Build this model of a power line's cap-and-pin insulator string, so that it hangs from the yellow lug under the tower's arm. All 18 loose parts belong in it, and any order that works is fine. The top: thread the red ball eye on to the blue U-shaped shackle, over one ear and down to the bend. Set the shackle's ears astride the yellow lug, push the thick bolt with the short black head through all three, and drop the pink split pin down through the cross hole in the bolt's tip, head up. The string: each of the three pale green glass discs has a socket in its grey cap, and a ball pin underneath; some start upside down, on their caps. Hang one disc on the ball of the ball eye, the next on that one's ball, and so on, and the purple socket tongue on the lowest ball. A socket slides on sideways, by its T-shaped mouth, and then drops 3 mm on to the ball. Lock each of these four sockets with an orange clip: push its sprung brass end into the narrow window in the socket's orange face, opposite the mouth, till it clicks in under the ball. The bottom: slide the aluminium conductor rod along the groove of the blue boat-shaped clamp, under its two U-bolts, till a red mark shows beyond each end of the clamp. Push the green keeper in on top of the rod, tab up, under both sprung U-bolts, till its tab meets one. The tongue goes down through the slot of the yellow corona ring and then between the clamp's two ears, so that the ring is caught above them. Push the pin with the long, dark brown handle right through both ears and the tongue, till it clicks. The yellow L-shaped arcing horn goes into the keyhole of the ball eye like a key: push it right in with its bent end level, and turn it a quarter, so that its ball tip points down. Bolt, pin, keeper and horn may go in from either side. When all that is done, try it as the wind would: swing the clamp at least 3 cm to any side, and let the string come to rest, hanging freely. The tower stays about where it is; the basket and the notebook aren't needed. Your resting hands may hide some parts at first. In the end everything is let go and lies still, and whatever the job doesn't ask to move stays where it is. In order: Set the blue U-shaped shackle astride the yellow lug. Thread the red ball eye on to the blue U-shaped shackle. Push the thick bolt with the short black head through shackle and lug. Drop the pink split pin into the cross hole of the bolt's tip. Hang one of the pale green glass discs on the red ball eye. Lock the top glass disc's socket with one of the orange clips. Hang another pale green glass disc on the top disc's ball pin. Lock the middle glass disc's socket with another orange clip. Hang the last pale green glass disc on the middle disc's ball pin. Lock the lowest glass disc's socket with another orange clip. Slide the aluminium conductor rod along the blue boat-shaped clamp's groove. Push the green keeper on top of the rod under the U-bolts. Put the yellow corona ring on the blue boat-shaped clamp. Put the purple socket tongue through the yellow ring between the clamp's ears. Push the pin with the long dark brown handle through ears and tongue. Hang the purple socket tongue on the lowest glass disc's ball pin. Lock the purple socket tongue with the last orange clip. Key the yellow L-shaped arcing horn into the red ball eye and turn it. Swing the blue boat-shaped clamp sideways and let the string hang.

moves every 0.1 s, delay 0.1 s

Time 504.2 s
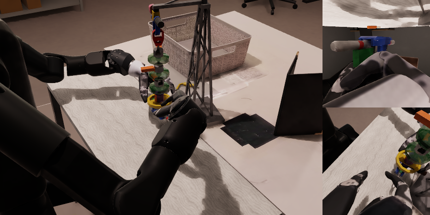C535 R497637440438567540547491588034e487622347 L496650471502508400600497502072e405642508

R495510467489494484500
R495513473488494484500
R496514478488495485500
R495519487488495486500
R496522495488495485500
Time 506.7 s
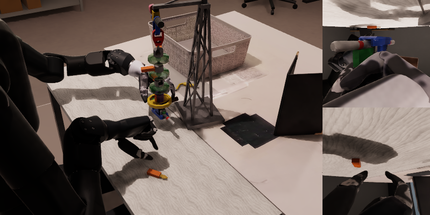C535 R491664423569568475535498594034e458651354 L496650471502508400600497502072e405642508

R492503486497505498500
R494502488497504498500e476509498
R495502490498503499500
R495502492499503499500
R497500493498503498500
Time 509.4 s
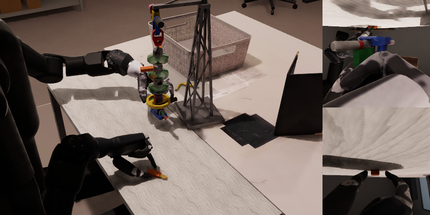C535 R492670415572561466543499590034e439657349 L495650471502508400600497502072e403642508

R500503499499501500487 L497500499
R500503499500500500487 L497500499
R500502499500500500494 L497501499
R500502499500500500489 L498500500
R500502499500500501492
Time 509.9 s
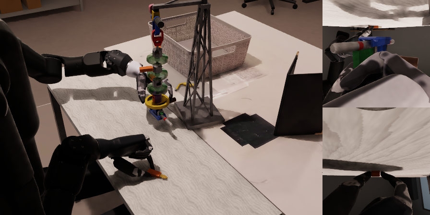C535 R492671414572560466543499590016e439657349 L494650470502508400600497502072e403643508

hold
hold
hold
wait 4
R500490501
R500478502501500500490
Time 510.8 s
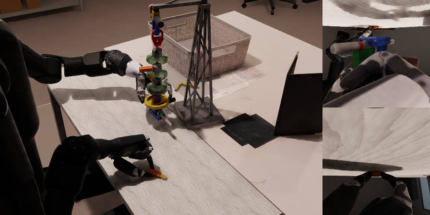C535 R492670414571562465544500590015e441656349 L494650470502508400600497502072e402643508

R502467514503492498490
R504461526506485497490
R503460529505481496490
R501459528504480495490
R497462531504480495490e551478505
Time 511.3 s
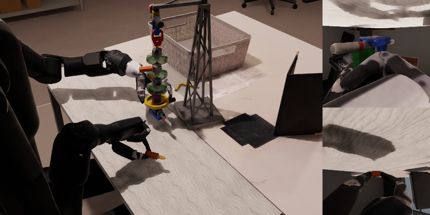C535 R489658424575564486521497598015e451653351 L494650470502508400600497502072e402643508

R496465533504480494490e553475509
R497469534502482494490
R496474534502484495490
R495480529502487496490e533481517
R492483530501486496490e534477517
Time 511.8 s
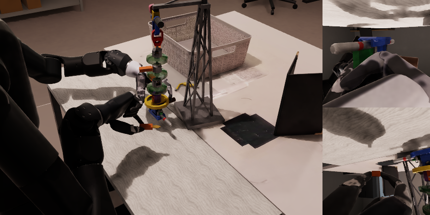C535 R484648439577562511491494599015e468645356 L494650470502508400600497502072e402643508

R492483532500483495490
R495484526501487496490
R495491524500488496490e526477514
R492497526499486497490e527474513
R496495522499488496490
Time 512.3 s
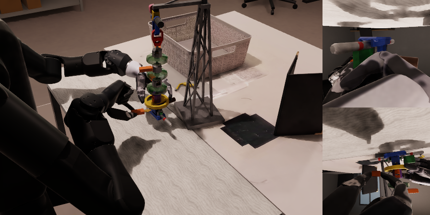C535 R479647449574561526469496595015e479637362 L494650470502508400600497502072e402643508

R500494518500490497490
R497497517500489498490
R498499514499491498490e520475508
R499499512499493498490e521473509
R502494510500495497490
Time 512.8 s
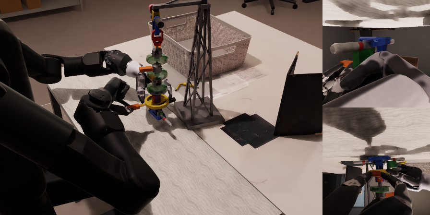C535 R476648457569562537453499588015e486629365 L494650470502508400600497502072e402643508

R506492508502498497490
R506494506
R506496506e509485504
R507496506e510484505
R507494506
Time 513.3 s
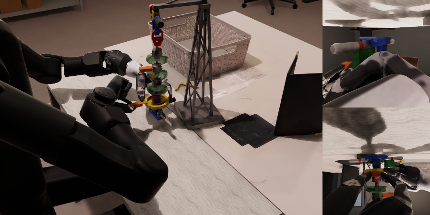C535 R478648460568562539451500587015e490624367 L494650470502508400600497502072e402643508

R504493504
R501495503
R499496502
R499496502
R499496502
R499496502
R500497502
R500498501
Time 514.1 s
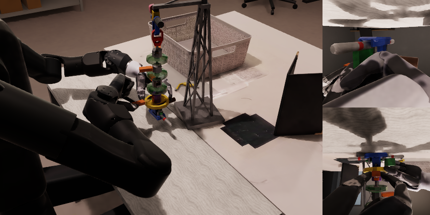C535 R479647461569561539451500587015e492621368 L494650470502508400600497502072e402643508

hold
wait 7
R499499501498499498490
R499498501497498497490
R499498501498498498490
hold
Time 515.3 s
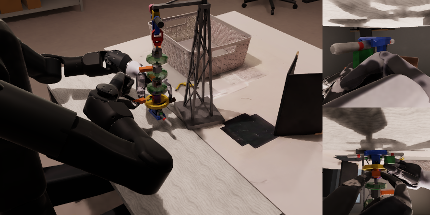C535 R480646461570559540450501586015e492620369 L494650470502508400600497502072e402643508

hold
R499502500
R499502500
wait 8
R501501499
R502503498
R501502499
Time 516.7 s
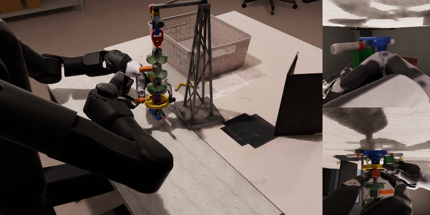C535 R479646461570559540449502586015e492620369 L494650470502508400600497502072e402643508

R501501499
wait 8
R503500500
R505499501
R505499502
R505499503
R504499504e505490504
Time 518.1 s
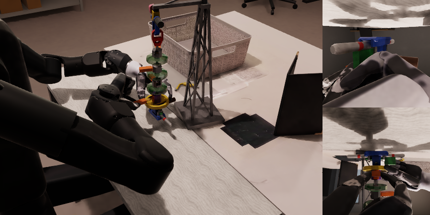C535 R481647461570559540449502586015e493619369 L494650470502508400600497502072e402643508

R505499503e506489504
R506497504
R506497504
R505497503
R504497502 L499501498
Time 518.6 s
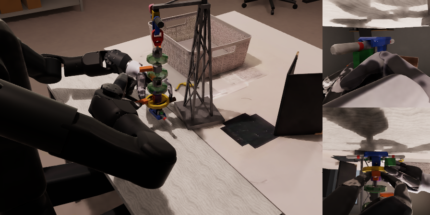C535 R482648462569560540448503585015e494617369 L494650471503509400600497503072e402643508

R504497501
R504498501
R503498501
R503498501
R503498500
R500500500
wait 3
R498499499500500499490
R495498498499499499490
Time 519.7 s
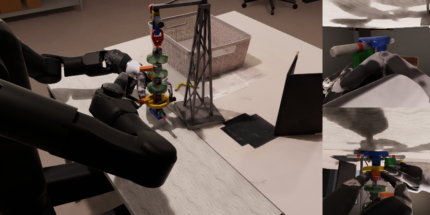C535 R482647462570560540448503585015e494616370 L494650471504508400600497504072e402643508

R494499498
R493500498499498499490
R490501497498497499490 L502500502
R490501498498497500490 L502500502
R492501499 L502499502
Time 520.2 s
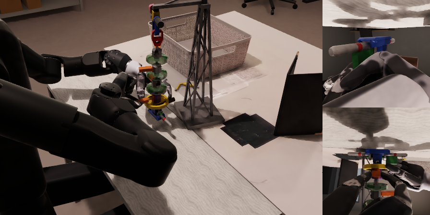C535 R482646461571558539449505586015e494616370 L494650470502509400600497502072e402643508

R493502500 L502499502
R493502500 L501499502
R493502499
R493502499
R494501500
R496502500
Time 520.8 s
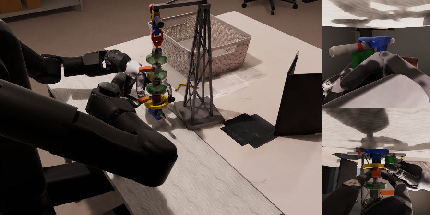C535 R481646461571558540448505585015e494616370 L494650470503509400600497502072e402643508

R498501500
hold
hold
hold
R498500499
R497500498501501500490
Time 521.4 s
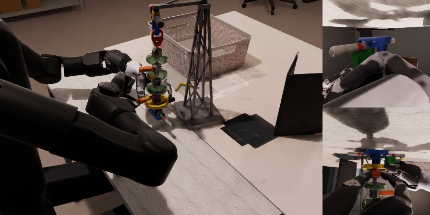C535 R480646461570559540447505585015e494616370 L494650471503508400600497502072e402643508

R500499499
R503500501500502499490
R505500501
R505500502
R505500502
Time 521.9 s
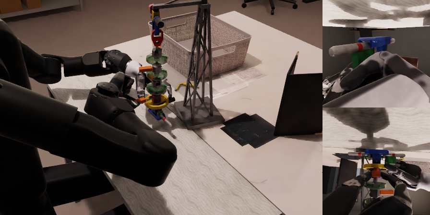C535 R481646461571558539448505585015e494616370 L494650471503508400600497502072e402643508

R505499502e503493503
R505499502e503493503
R506498503
R505499502
R504499501
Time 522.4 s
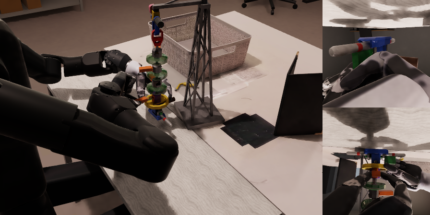C535 R482646462571558540448506585015e495615371 L494650471503508400600497503072e402643508

R503499500
R502499500
R502499500
R502499500
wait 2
R503500501 L500501499
R505500502
R507499503 L499500497499501500490
R507499503500501499490 L498499496
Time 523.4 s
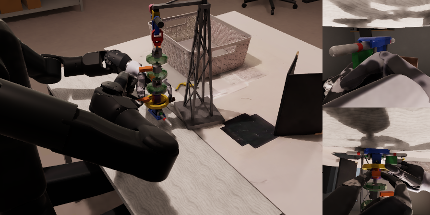C535 R483646463571558539448506585015e495614370 L494650471503508400600497503072e402643508

R508498502505502502490 L498499495499502500490
R509499501511502504490 L497500494
R510499500503502500490 L496501494
R508499499493503495490 L496501493500503500490
R507496501489502491490 L496500493500503500490
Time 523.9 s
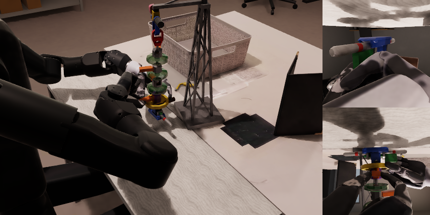C535 R485646463570558541449502586015e495615369 L494650471503507400600498503072e402643508

R508495503488502491490 L495500493500503500490
R511495501497498496490 L495500493500503500490
R514495500506494500490 L494501492500504500490
R517498496508495502490e503492475 L493501490500504500490
R515498497505505500490e500500493 L493501490500504500490
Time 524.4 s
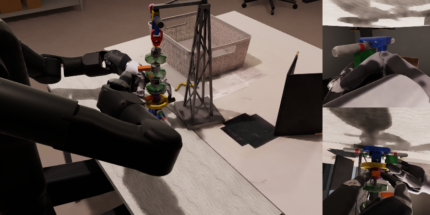C535 R486646464569558543442508581015e497611371 L493650470502508400600497502072e402643508

R514497501501514497490 L493501489500504500490
R512496504501518497490 L493501489500505500490
R512496505501519498490 L492501489499505500490
R515496503502510497490 L491501488499505500490
R519495501502500497490 L490501486499506500490
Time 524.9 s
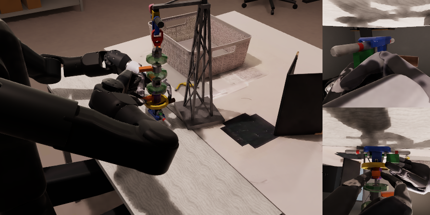C535 R485646465575558533455506589015e495613374 L494650471503508400600497503072e402643508

R522495497501496497490 L490501484499507500490
R522495496500500496490 L490501482499507500490
R521495497500504496490 L490501482499507500490
R520495498500506496490 L490501483499507500490
R520495498501506496490 L490501483499507500490
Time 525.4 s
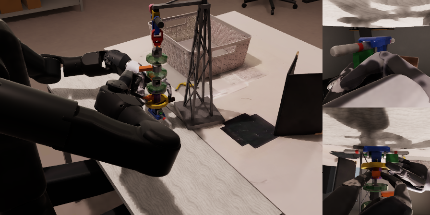C535 R486646465571558540448505585015e496612372 L494650471503508400600497503072e402643508

R520495498501506496490 L490501482499507500490
R520495498501506496490 L490501483500507500490
R520495498501506496490 L490501483500507500490
R520495498501506496490 L490501483499507500490
R516496498500505497490 L492501486499505500490
R512497499500504498490 L494501489500504500490
R510498499500503498490 L495501491500504500490
R508498499500502499490 L496501493500503500490
R505499499 L497500495500502500490
R503500500500501499490 L499500497500501500490
R502500500 L499500498
R502500500 L499500498
R502500500 L499500497
R503500500500501500521 L498500497500501500521
R502500500500501500521 L498501497500501500521
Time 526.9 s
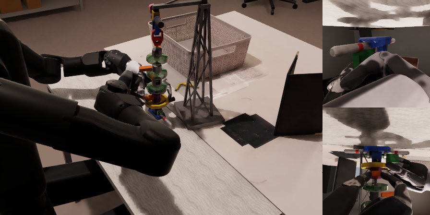C535 R486646465572557540448505585015e496612372 L494650471503508400600497503073e402643508

R502500500500500500515 L499501497500501500511
R499501499500499500505
hold
hold
hold
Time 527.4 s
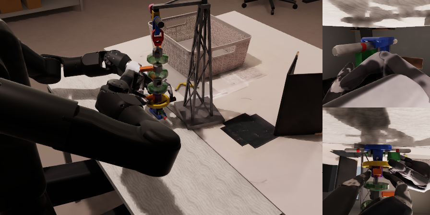C535 R487646465573557539449505586023e496612372 L493650470502508400600497502082e402643508

hold
hold
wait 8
R491498496 L500498511
R482495492 L501497521
R480490491505499502500 L503498532503499500500
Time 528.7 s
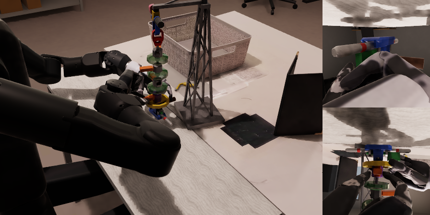C535 R485645463573557539450506586023e496613371 L493651471500507400600498500082e402642509

R483485493510499504500 L504497539507498499500
R489485494514499506500 L506497532513499497500
R494485495516498507500 L508499523518500496500
R498487494516499507500 L509498517520501495460
R500487493516500507500 L509499515520502495460
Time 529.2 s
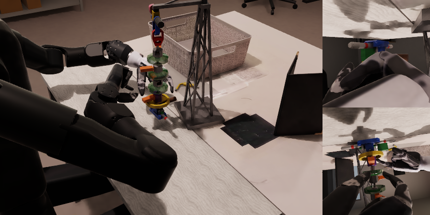C535 R479636462566551555447480582023e493618364 L495652484501529404600494499067e404636514

R499487494516500507500e482526475 L508499516520502495461
R500487495517500507500e477531476 L508499516521501496483
R498490495517499509500 L508499516521501496493
R496492495516499509500 L509498514520502495500
R498489496516499508500e473530488 L509499514520501495500
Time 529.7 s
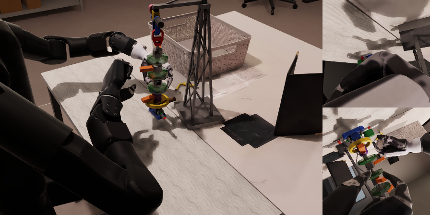C535 R478627460559539571449450570023e485628354 L498654491500560420599489492026e407629518

R497487497517499508500e469534491 L508499514520501495500
R496491497516499509500 L508499514519502496500
R494492498516499509500 L508500515519501496500
R497487498517499509500e469529503 L508500515520501495500
R496486499517499509500e465532506 L508500514520501495500
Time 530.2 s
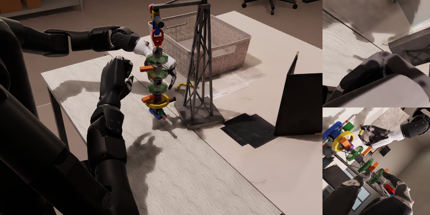C535 R477617459553520582453426549023e474639352 L501656497503584445598487484026e409625520

R496488499517499510500 L508500514520501496500
R494488500518498510500 L508500513519501496500
R497485500518499509500e466525516 L508500512519502495500
R497485501518499508500e462526520 L508501512519502495500
R495486501518498509500 L508501512520502496500
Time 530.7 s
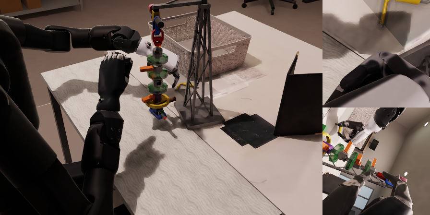C535 R476608457549500587462410522023e460650357 L505658503507597477596487476026e411622521

R495486501518498510500 L508501513520501496500e504491503
R496484501518498509500e465517527 L508500512519501495500
R496483501518498508500e461517531 L508501512519502495500
R496484501518498509500 L507502513519502496500
R496483501519498509500 L507503513519501496500
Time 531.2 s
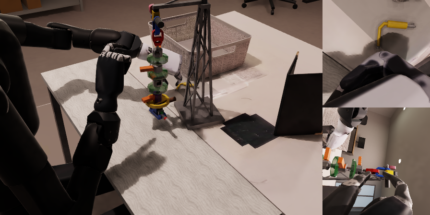C535 R474601457547482587472404495023e447657367 L507660510512599508595491470026e412620521

R496482501519498509500e465507536 L508502512519501495500
R497482501517498508500e462505538 L508503509518502496500
R497488502512499507500 L505502505511502498500
R499495502506500504500 L505501506510501497500
L507499510513501496500
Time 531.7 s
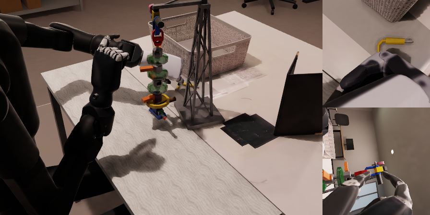C535 R472594457547465581483406470023e434660380 L510662515518591537594496465026e414620520

L506502508512501497500
Re491501504 L504501503506501498500
Re490501505 L503500503505500498500
L504500506508500497500
L504502506509501498500
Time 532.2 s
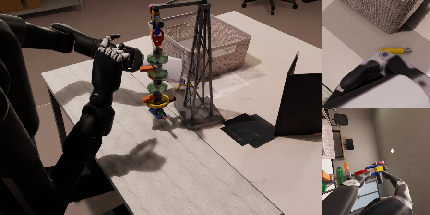C535 R473594456548465581483406469023e432660382 L512663518521584551593498463026e415621519

L503503506509501498500
L503501504506500498500e499508495
L502500502e498508496
hold
hold
